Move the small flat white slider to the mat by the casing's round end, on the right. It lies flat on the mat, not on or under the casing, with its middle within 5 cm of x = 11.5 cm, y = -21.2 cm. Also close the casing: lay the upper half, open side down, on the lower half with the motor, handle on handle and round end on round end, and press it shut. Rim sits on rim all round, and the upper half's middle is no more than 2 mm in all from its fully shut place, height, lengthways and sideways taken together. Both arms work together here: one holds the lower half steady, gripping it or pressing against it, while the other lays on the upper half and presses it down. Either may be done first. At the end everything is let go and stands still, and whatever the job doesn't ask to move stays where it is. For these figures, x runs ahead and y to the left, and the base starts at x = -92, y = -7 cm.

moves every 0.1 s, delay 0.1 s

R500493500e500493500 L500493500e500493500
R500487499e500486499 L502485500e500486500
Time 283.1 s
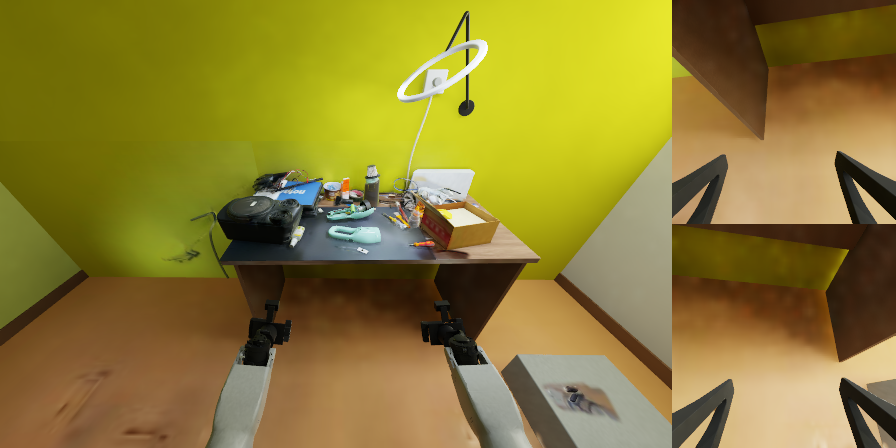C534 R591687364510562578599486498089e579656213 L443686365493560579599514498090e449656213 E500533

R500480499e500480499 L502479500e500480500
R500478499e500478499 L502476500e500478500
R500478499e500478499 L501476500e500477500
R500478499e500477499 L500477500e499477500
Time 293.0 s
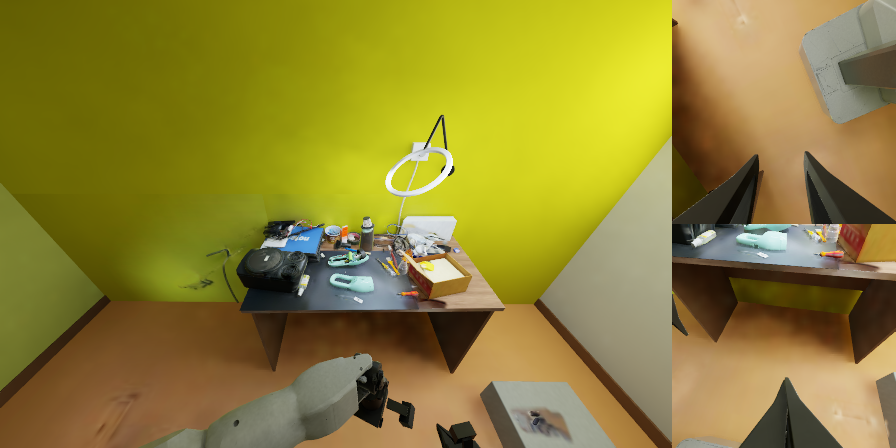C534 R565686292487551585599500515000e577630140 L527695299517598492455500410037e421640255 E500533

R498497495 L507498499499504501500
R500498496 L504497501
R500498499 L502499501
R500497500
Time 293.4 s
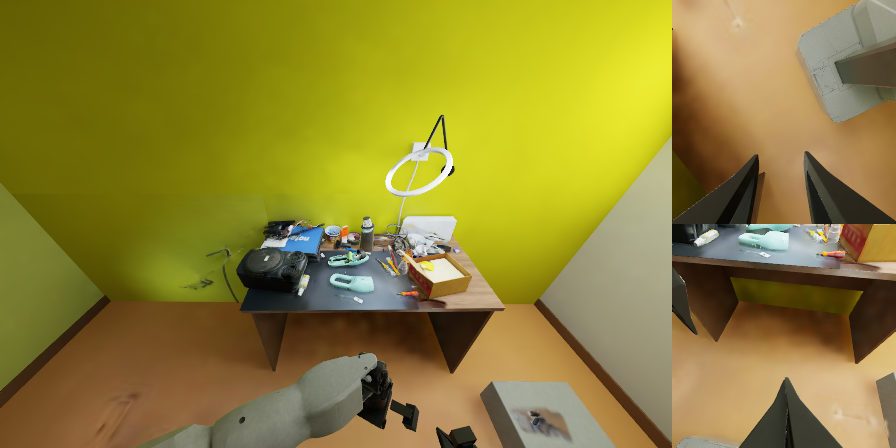C534 R564686290486551585599500516000e578629139 L528694299516598491453500412037e423640256 E500533

R500497500
R500497500
R500497500
R500498500
hold
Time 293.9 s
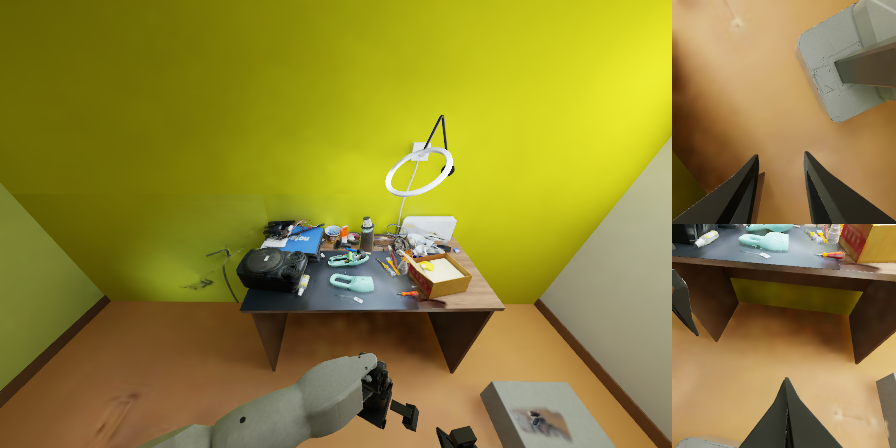C534 R564686290486550585599499516000e578629140 L529695299516598491453499412037e423640256 E500533

hold
B505501499
B510502499
B514503498
B518504498
B519504497
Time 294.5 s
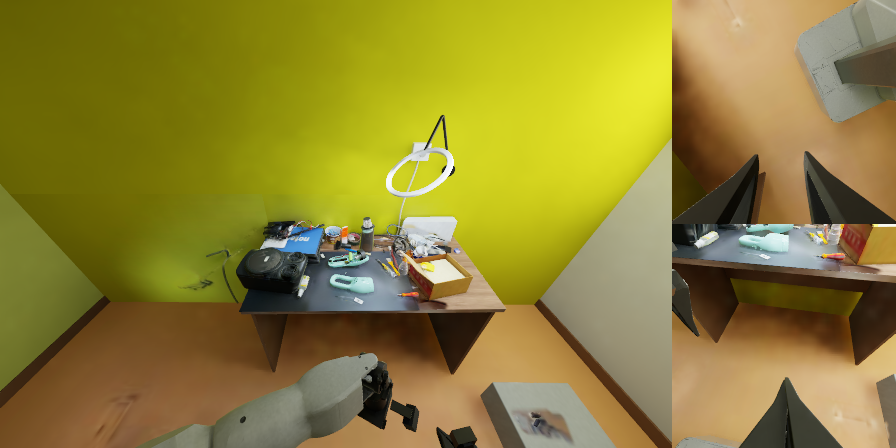C534 R564686290486550585599499516000e578629139 L529695299516598491453499412037e423640256 E500533

B519504497
B519504497
B519504497
B519505497
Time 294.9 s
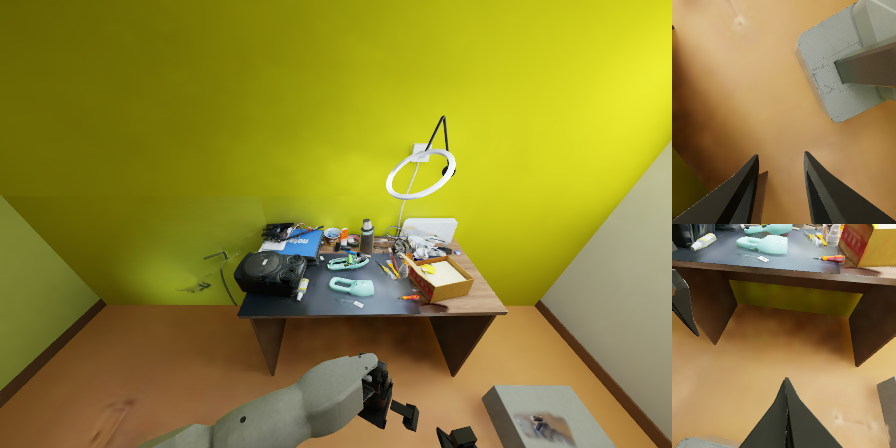C534 R564686290486550585599499516000e578629139 L529695299516598491453499412037e423640256 E500533

B519505498
B519505498
B519505497
B519504497
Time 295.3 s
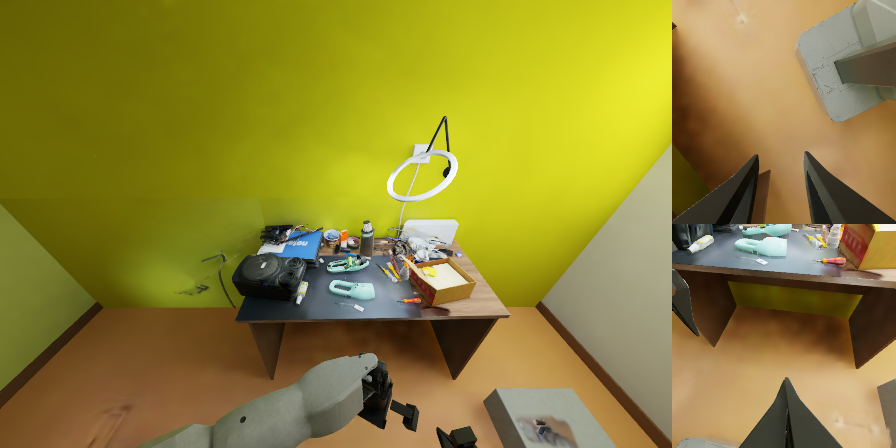C534 R564686290486550585599499516000e578629139 L529695299516598491453499412037e423640256 E500533

B519504497
B519504497
B519505497
B519505497
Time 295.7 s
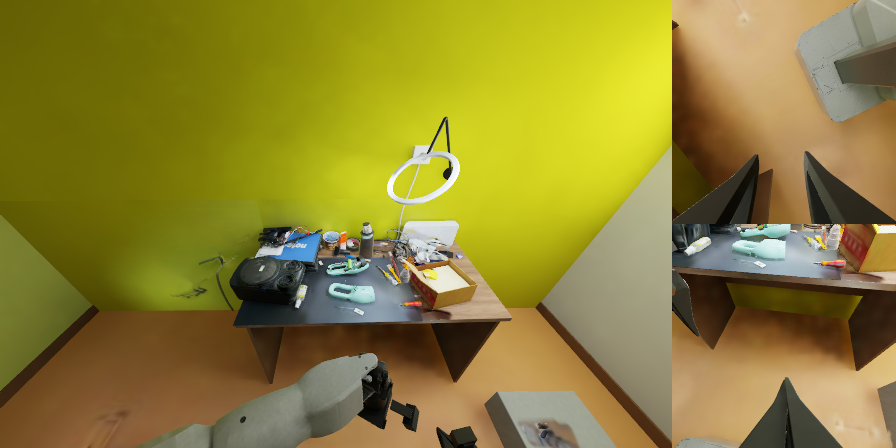C534 R564686290486550585599499516000e578629139 L529695299516598491453499412037e423640256 E500533

B519505497
B520505497
B520504498
B520504498
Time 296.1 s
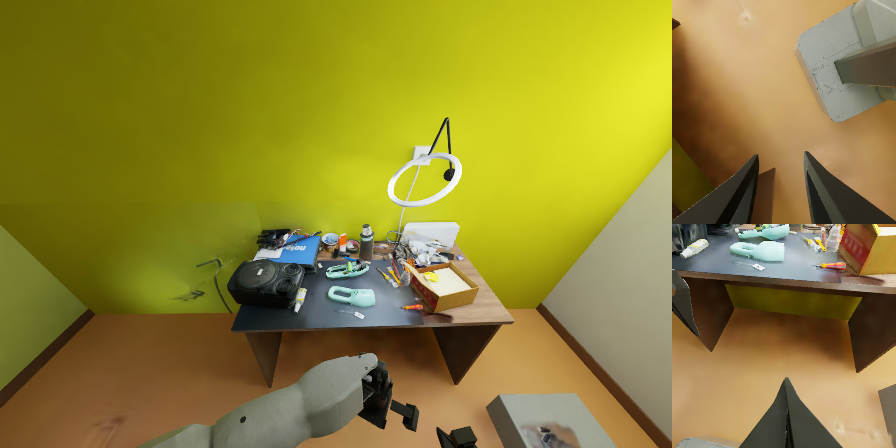C534 R564686290486550585599499516000e578629139 L529695299516598491453499412037e423640256 E500533

B519504497
B519505497
B519505497
B519505497
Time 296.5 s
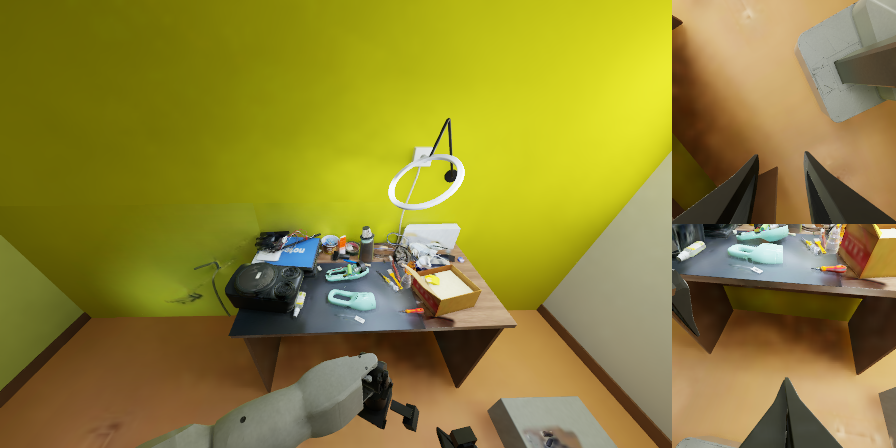C534 R564686290486550585599499516000e578629139 L529695299516598491453499412037e423640256 E500533

B519505497
B519504497
B519504497
B519504497
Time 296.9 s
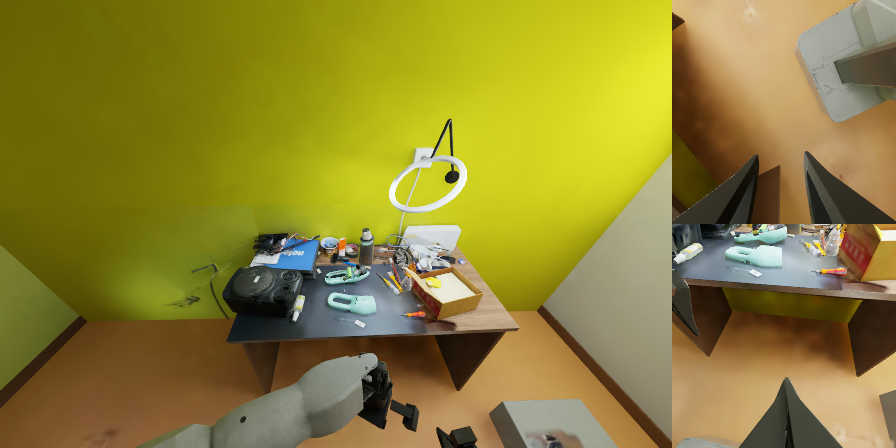C534 R564686290486550585599499516000e578629139 L529695299516598491453499412037e423640256 E500533

B519505498
B519505498
B519505497
B519505497
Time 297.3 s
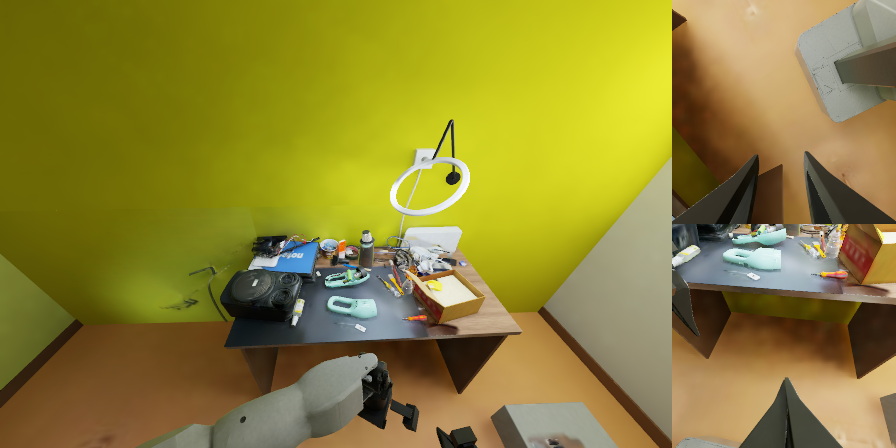C534 R564686290486550585599499516000e578629139 L529695299516598491453499412037e423640256 E500533

B519504497
B519504497
B519504497
B519505497
